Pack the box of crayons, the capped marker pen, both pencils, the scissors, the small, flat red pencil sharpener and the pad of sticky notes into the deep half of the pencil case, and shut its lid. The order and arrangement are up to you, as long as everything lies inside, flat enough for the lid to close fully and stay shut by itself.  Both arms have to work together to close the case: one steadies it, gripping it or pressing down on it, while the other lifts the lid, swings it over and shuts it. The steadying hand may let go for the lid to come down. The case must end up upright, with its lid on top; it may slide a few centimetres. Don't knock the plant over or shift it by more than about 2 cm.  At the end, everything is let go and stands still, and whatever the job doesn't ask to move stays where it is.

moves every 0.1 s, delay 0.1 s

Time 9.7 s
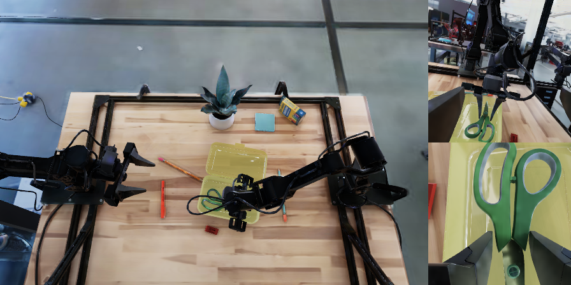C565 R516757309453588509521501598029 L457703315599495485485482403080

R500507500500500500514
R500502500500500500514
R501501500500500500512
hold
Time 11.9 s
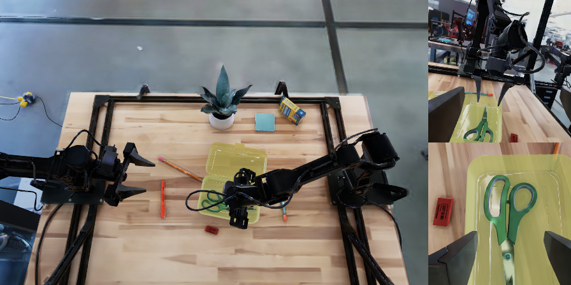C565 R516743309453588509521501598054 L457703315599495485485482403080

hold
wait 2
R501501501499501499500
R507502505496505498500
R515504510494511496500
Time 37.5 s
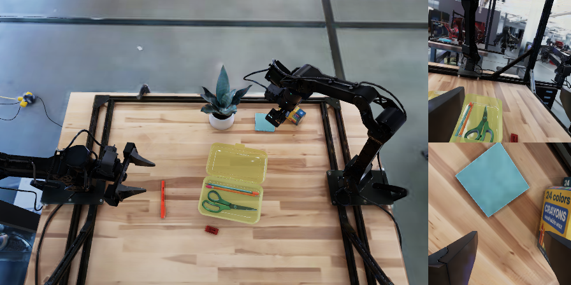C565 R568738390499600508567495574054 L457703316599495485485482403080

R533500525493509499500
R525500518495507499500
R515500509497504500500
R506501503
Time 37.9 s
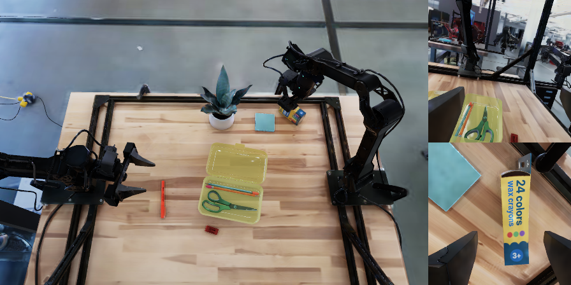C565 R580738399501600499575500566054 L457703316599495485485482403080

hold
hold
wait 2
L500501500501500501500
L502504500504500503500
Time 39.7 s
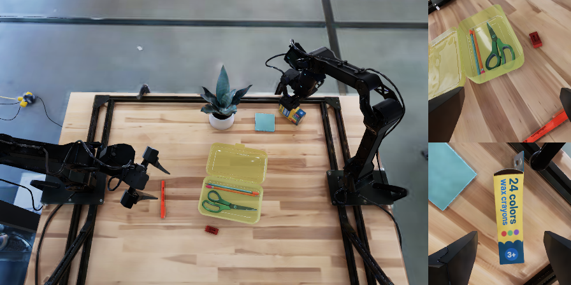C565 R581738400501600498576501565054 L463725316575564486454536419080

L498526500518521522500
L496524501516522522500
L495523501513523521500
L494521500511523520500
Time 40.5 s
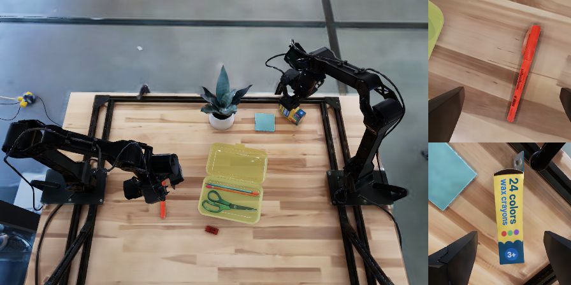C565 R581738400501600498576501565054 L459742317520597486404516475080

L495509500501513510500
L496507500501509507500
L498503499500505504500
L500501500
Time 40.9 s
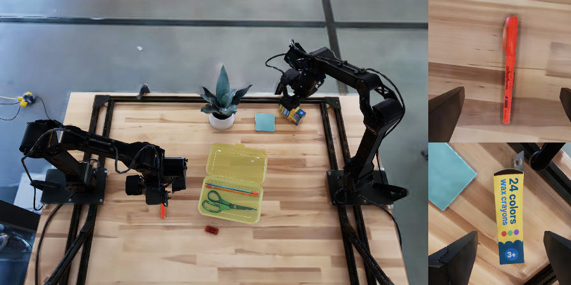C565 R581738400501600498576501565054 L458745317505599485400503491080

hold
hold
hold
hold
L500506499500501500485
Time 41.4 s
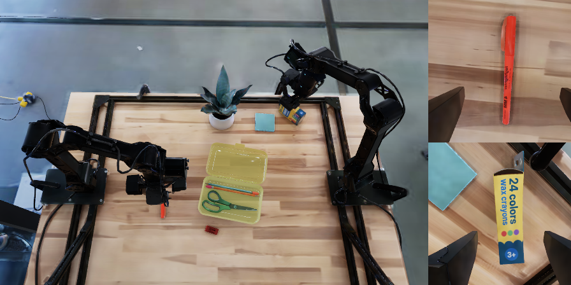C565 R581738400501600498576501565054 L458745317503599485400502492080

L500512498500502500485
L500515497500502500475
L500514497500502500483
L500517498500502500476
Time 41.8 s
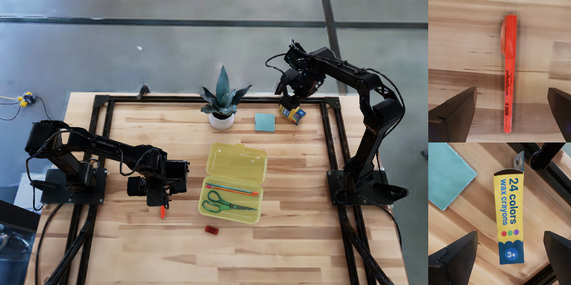C565 R581738400500600498576501565054 L458750316503599485400502494055

L500520499500501500485
L500522499500501500491
L500522499
L501513500500500500465
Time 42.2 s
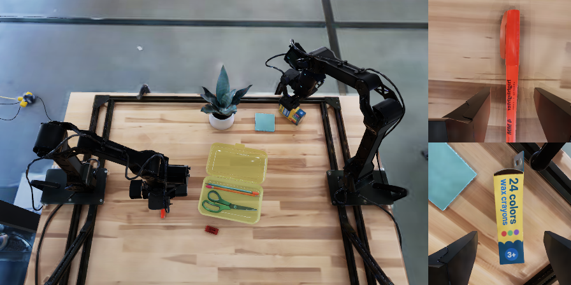C565 R581738400500600498576501565054 L458757315503599485400502496035

L500505500500500500466
L500500500500500500479
L499500500500500500492
L500500500500500500492
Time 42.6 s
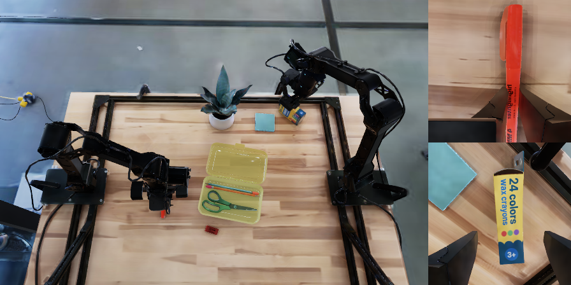C565 R581738400500600498576501565054 L458760315503599485400502496009

L500500500500500500492
L500485500
L499470500
L499465500
L500468500
L501481500
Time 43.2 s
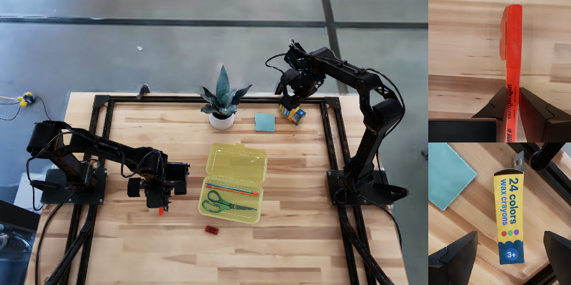C565 R581738400500600498576501565054 L458749315503599485400502496009

L500494500
hold
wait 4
L502499500
L507498501501496501492
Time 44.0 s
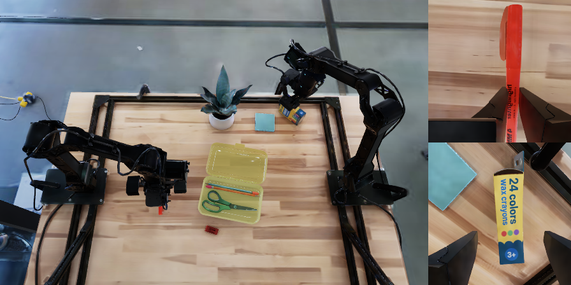C565 R581738400500600498576501565054 L458746315503599485400502496009

L517495502502492500492
L525494503503488500492
L531493504503485500492
L537492505503482500492
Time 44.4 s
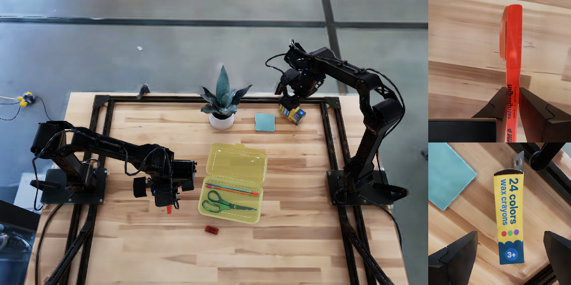C565 R581738400500600498576501565054 L465744316504599488401502484009

L542491505503479499492
L546492506503477498492
L548493506504475498492
L549494506503474498492
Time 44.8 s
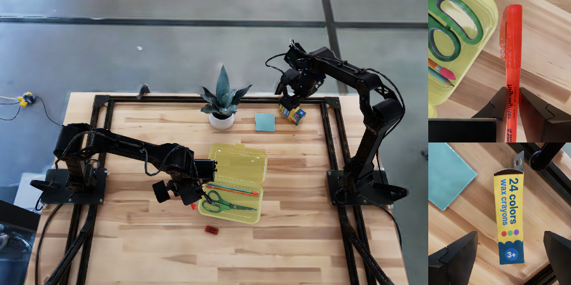C565 R581738400500600499576501565054 L482742318508600495410505456009

L548496505503473497492
L547498506503473496492
L545499505502473495492
L542500506501474495492
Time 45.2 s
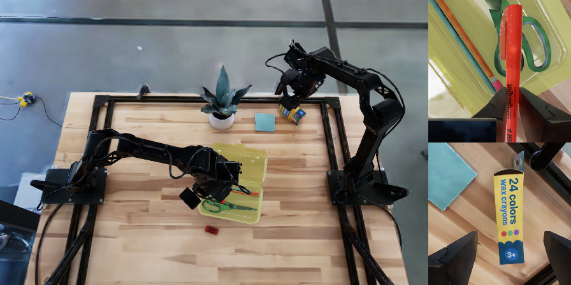C565 R581738400500600499576501565054 L501741319513599503433511427009

L539502506501475496492
L534503505501477496492
L529502505501480495492
L524503504500483495492
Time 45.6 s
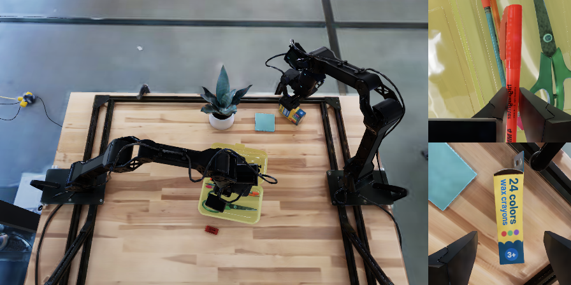C565 R581738400500600499576501565054 L516742321517598510461516409009

L519503504500486496492
L514503503500489497492
L508502501500494499492
L503500501
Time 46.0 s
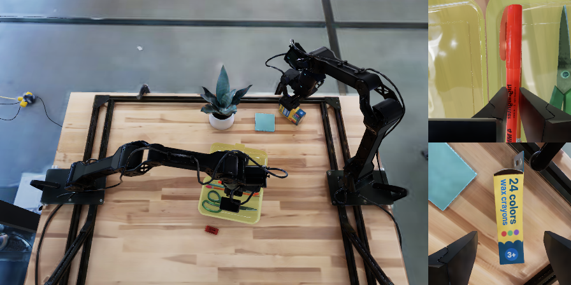C565 R581738400500600499576501565054 L523744322520597514479518404009

hold
hold
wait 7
L499513504
L498526507
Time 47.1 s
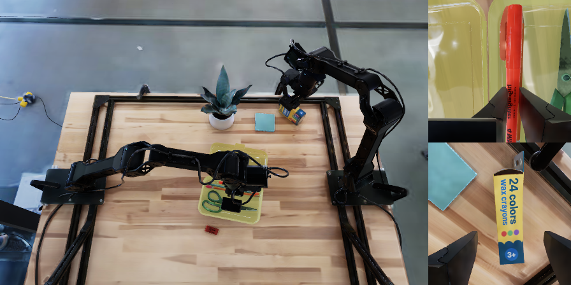C565 R581738400500600499576501565054 L523744322520597514480518404009

L498532505
L500530502
L501517499500501500514
L500505499500501500513
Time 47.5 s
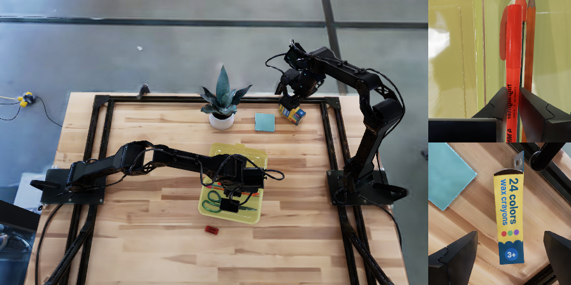C565 R581738400500600499576501565054 L522755324519597514480518404010

L500499499500500500511
hold
hold
hold
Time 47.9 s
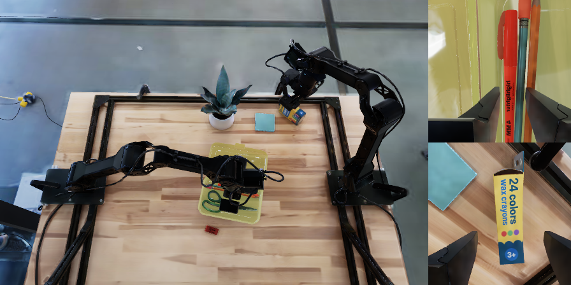C565 R581738400500600499576501565054 L522756324519597514479518404021

hold
L500487501
L499475500
L499469500500500499534
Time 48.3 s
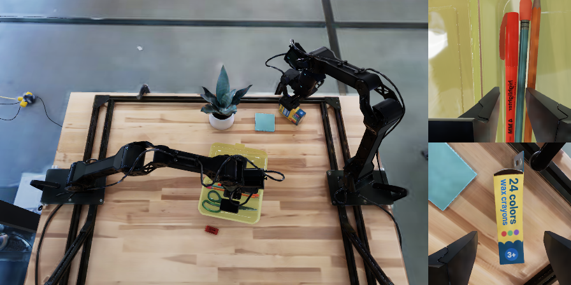C565 R581738400500600499576501565054 L522753324519597514479518404021

L499470500500500499534
L500483500500500500522
L501493500
hold
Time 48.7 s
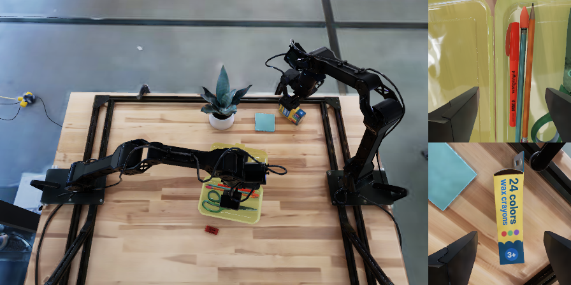C565 R581738400500600499576501565054 L522744324520597514479518404055

hold
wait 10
L496499497
L488496489500501501500
L476491478499501503500
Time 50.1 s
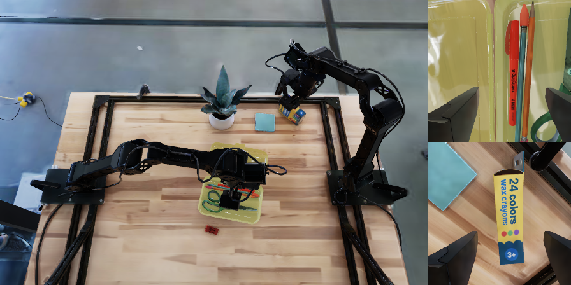C565 R581738400500600499576501565054 L521744323519597514479518404055

L464487469499502504500
L453484465500502505500
L443485464500503506500
L436487467500503506500
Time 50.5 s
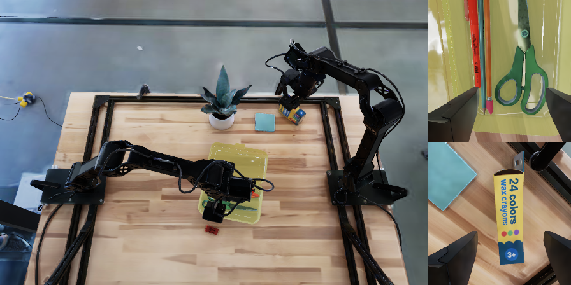C565 R581738400500600499576501565054 L506738311514598513475516405055

L432490474501502506500
L432494480502502506500
L437497486502502505500
L446499491502502504500
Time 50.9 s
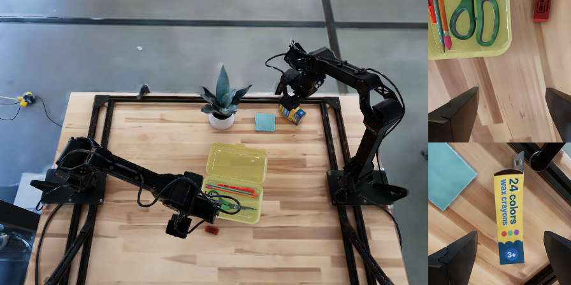C565 R581738400500600498576501565054 L480733301507599514471516406055

L459500496501502503500
L475501499
L490500500
L497500499
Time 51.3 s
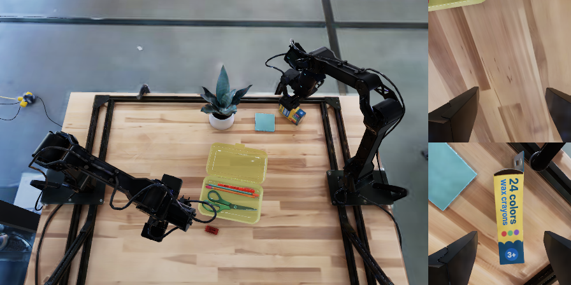C565 R581738400500600498576501565054 L466733300504599516468516407055

hold
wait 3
R500506500500498500500
R500512500500496500500
R500515501500495500500
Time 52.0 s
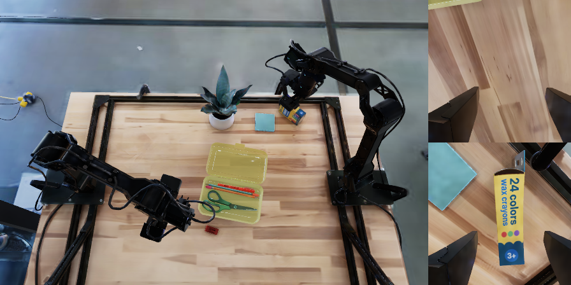C565 R581740400500600499575501567054 L465733299504599516468516407055

R500514502500495500500
R500514502500497500500
R500515500
R500514500
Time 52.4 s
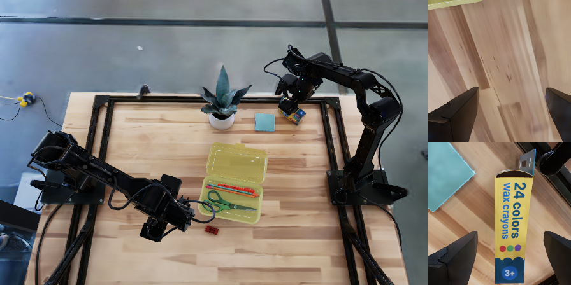C565 R581745400501600498571501571054 L465733299504599516468516407055

R500508500501500500460
R500503499500500500460
R500500500500500500460
R500499501500500500475
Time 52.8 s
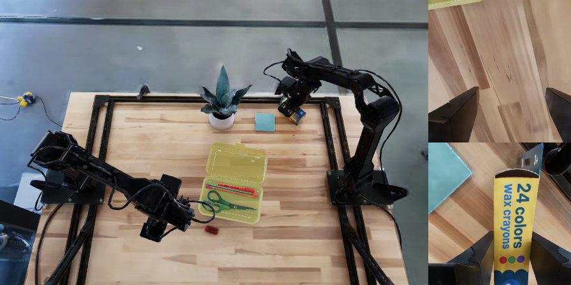C565 R581748400500600498571501571024 L465733299504599516468516407055

R500500501500500500479
R500500500500500500479
R500499500500500500479
R500493500
R499487500
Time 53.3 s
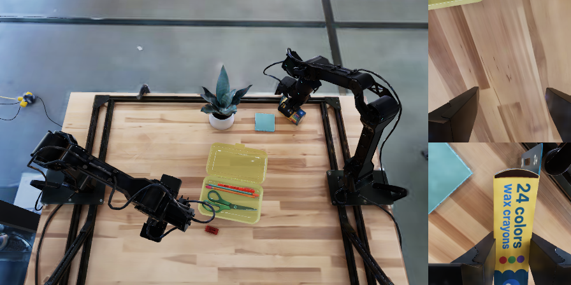C565 R581748400501600498571501571022 L465733299504599516468516407055

R499484500
R500485500
R501485500
R500485500
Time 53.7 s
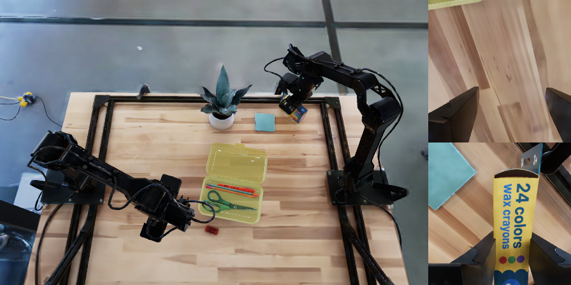C565 R581743400501600498571501571022 L465733299504599516468516407055

R501486498
R503486494
R504487492
R504487492
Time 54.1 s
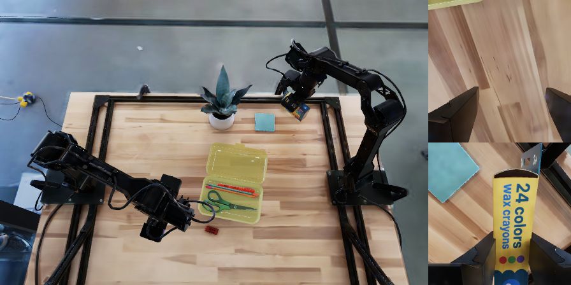C565 R582737398501600498571501571022 L465733299504599516468516407055

R504487493
R505487493
R504488492
R503490493
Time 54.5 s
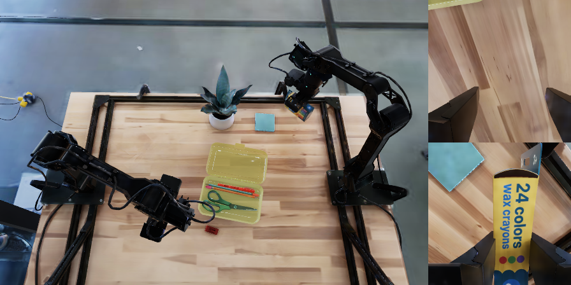C565 R584732395501600498571501571022 L465733299504599516468516407055

R504492492
R505492490
R506492490
R506491490
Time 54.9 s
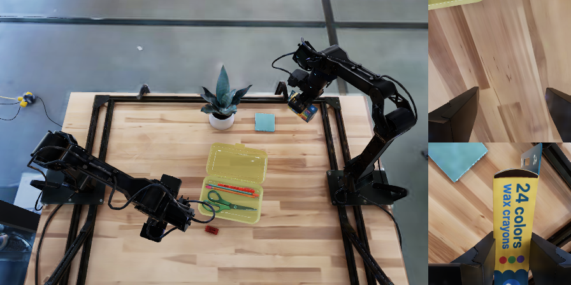C565 R586729392500600498571501571022 L465733299504599516468516407055

R507492489
R507491489
R506491489
R506492489
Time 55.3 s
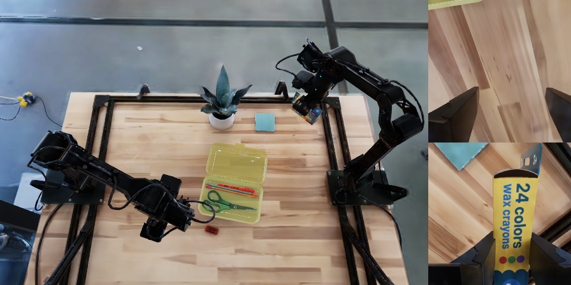C565 R588725388500600498571501571022 L465733299504599516468516407055

R506492489
R506492489
R506492488
R507492489
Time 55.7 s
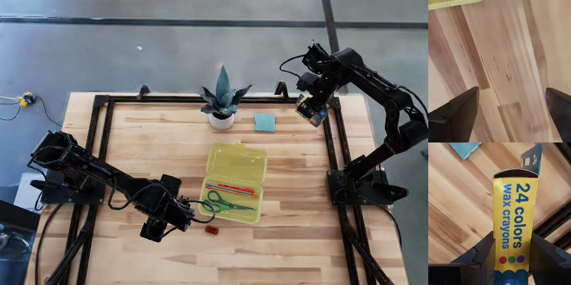C565 R590722384500600498571501571022 L465733299504599516468516407055

R506492489
R503495494
R501498498
hold
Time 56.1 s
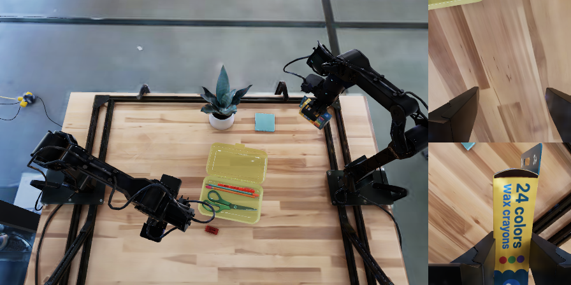C565 R592719380500600498571501571022 L465733299504599516468516407055

hold
R495501499499499500490
R481504496498497503490
R463508491496494507490
R445511482494490511490
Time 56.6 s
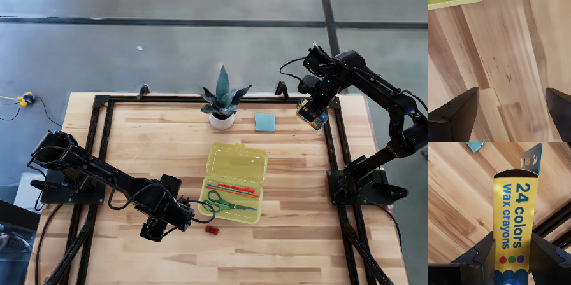C565 R585721379497600496568505574022 L465733299504599516468516407055

R432513472491487513490
R425515459488486513490
R423515445485485513490
R427515431482483512490
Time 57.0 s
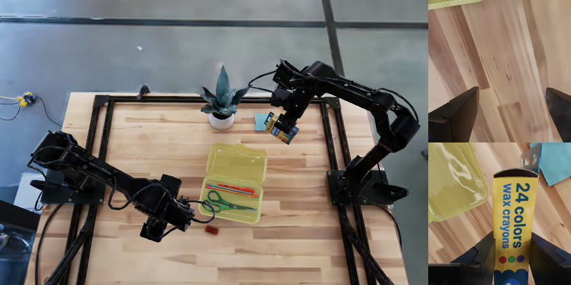C565 R560727366483597481553525581022 L465733299504599516468516407055

R436513421481482510490
R447512415481483507490
R460510415481484505490
R472508420482485503490
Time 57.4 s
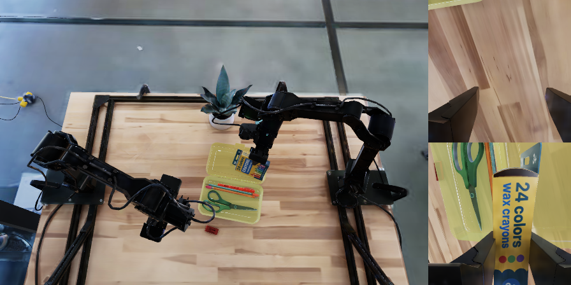C565 R536733334480586453529551581022 L465733299504599516468516407055

R483506431485487501490
R491504447489490500490
R496502468494494500490
R498500488497498500490
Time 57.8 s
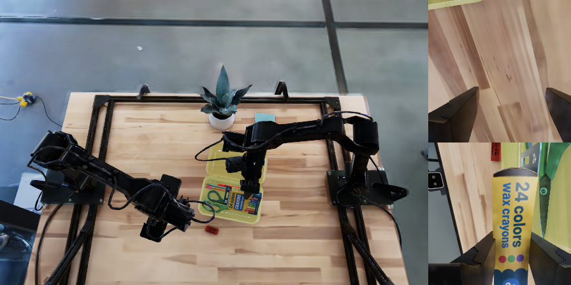C565 R530735308488575435516566573022 L465733299504599516468516407055

hold
hold
hold
hold
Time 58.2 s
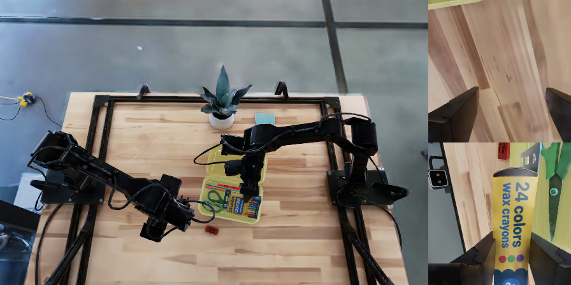C565 R529735307489574434515567573022 L465733299504599516468516407055

R499506500
R499512500
R500516499500501500490
R500511499
R499511499
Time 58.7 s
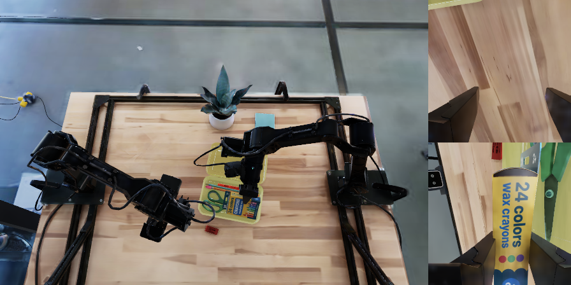C565 R529740307488574434516567572022 L465733299504599516468516407055

R499512500
R500515500
R500511500
R500511500
